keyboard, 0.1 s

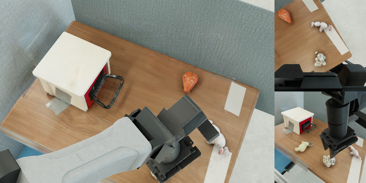R 45 755 215, 27 95 17, 55 -1 -83, 43. Camera 846, 0 88 47, 100 0 0

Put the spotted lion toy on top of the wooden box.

> d2 f6 w1 z31
